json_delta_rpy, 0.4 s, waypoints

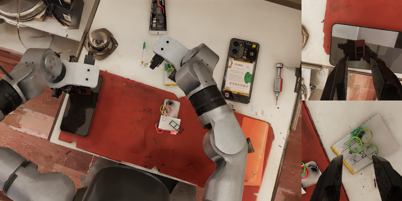R 355 2 44, 9 25 -97, 95 -32 1, 35. L 246 213 55, 4 -27 -96, -98 -19 1, 26. Camera 101 -11 932, 18 6 -98, 30 -95 0

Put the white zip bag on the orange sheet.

{"right": {"position": {"x": -49.2, "y": -13.0, "z": 0.3}, "rotation": {"roll": 0.7, "pitch": 0.9, "yaw": 33.7}, "grip": 0.44}, "left": {"position": {"x": 0.0, "y": 0.3, "z": -0.1}, "rotation": {"roll": 0.1, "pitch": 0.0, "yaw": 0.1}}}
